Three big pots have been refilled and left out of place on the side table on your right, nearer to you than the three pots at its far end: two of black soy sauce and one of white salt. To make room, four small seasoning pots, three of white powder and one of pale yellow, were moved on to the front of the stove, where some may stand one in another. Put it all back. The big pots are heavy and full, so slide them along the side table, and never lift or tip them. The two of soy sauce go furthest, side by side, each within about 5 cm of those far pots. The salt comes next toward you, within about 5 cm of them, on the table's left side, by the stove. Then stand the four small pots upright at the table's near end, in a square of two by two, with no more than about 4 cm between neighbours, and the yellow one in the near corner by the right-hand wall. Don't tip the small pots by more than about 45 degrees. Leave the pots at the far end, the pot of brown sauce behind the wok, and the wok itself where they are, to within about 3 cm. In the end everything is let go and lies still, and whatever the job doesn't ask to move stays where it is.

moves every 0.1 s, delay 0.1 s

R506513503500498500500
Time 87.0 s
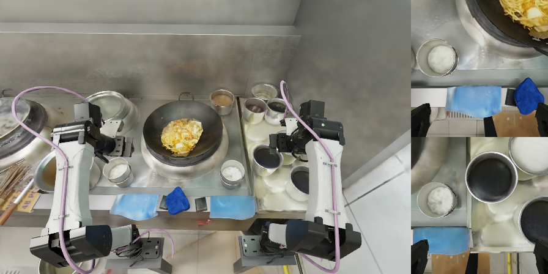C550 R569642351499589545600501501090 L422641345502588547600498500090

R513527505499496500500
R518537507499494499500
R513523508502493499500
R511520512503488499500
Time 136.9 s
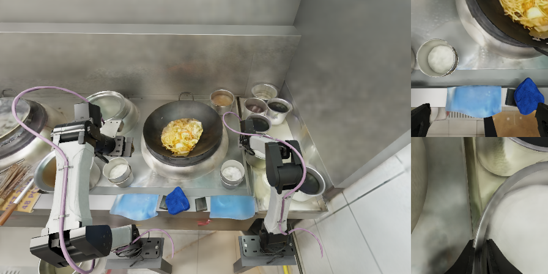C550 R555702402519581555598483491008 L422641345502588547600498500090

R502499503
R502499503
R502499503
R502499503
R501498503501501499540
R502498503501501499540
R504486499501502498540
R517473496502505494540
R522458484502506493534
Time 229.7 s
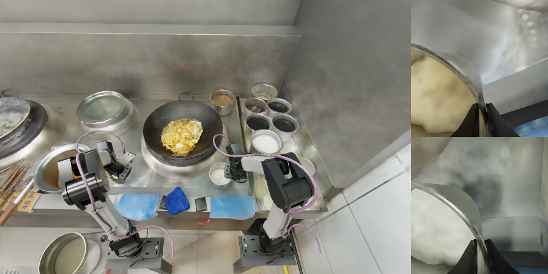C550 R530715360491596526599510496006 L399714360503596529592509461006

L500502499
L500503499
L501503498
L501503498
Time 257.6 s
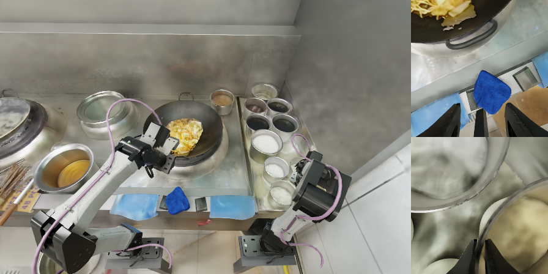C550 R616712349532593519572490432006 L464660342518590539591499459037

R496506503504498502495
R496505503504498502495
R495504503503498502495
R495505502503498502495
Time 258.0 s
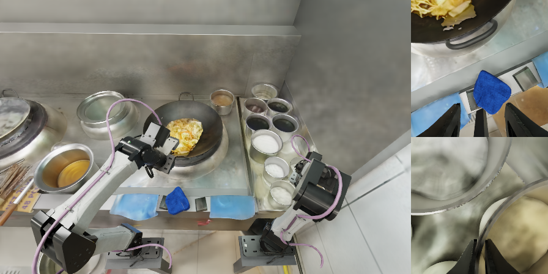C550 R616713349532593520572490432006 L464660342518590539591499459037

R495505502503498503495
R495504502502498502495
R497502502502498502495
R497502502
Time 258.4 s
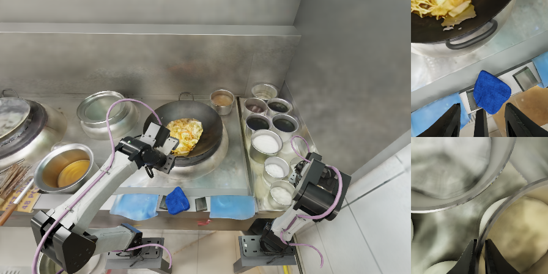C550 R616714349531593521573491432006 L464660342518590539591499459037

R497502502
R497502501
R498502501
R498501501
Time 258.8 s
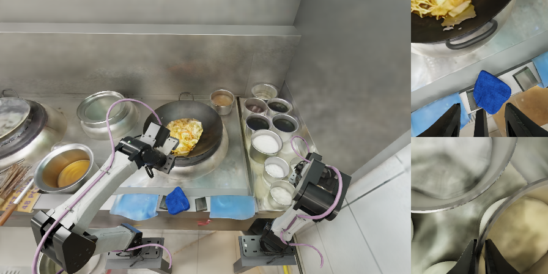C550 R616714349531593521573491433006 L464660342518590539591499459037

R498501501
R497502500
R498501501
R498502501
R498502501
R498502501
R498502501501500501533
R497502501501500501533
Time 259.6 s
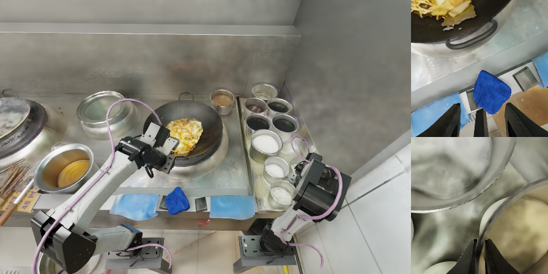C550 R616714349531592523574492433010 L464660342518590539591499459037

R497501499499500501524
R496503495497500501500
R496503493496501501500
R496503493496501501500
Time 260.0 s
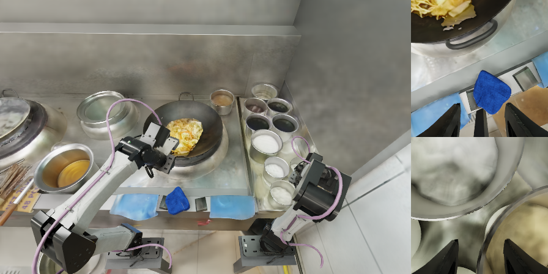C550 R616713351531591526574495433038 L464660342518590539591499459037

R497503493496501501500
R497492493496501501500
R497482494
R497468496
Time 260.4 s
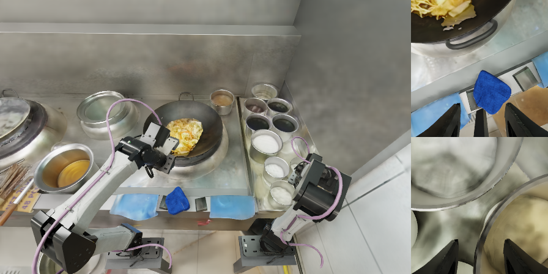C550 R614714349529593523574493433038 L464660342518590539591499459037

R499456500
R498446501502500498500
R495442499
R491440496
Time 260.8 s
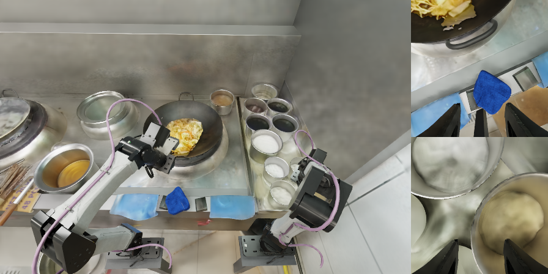C550 R614702348529593523574493433038 L464660342518590539591499459037

R489440494
R491459494
R493478494
R495493495
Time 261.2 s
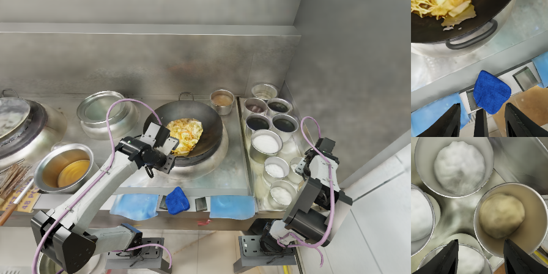C550 R612686348530592525574494433038 L464660342518590539591499459037

R497496498
R499494501
R501493503
R502493504
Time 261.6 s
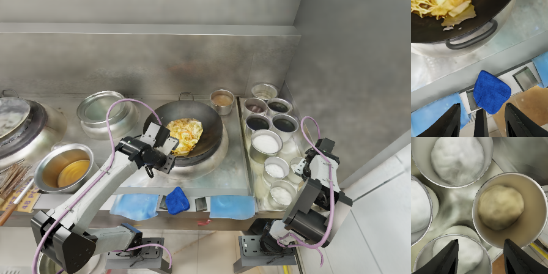C550 R611687346528594521574493433038 L464660342518590539591499459037

R502493504
R502494503
R501496502
R501497501
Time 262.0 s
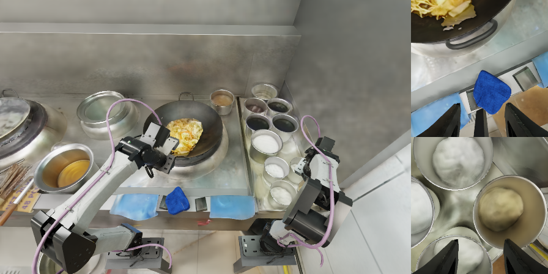C550 R611686347529593522574493433038 L464660342518590539591499459037

R501498501
hold
hold
hold
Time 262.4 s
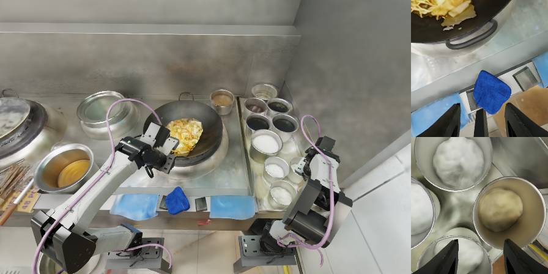C550 R611685347529593522574493433038 L464660342518590539591499459037

hold
hold
hold
hold
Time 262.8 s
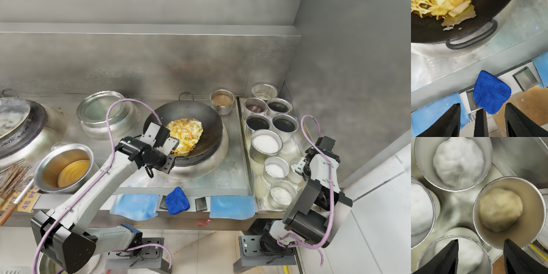C550 R611685347529593522574493433038 L464660342518590539591499459037

hold
hold
hold
hold
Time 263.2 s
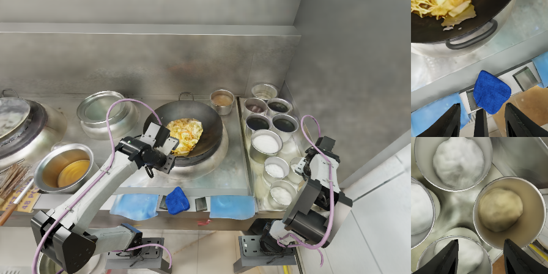C550 R611685347529593522574493433038 L464660342518590539591499459037

hold
hold
hold
hold
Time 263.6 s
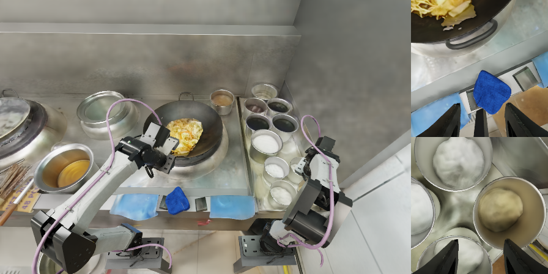C550 R611685347529593522574493433038 L464660342518590539591499459037

done
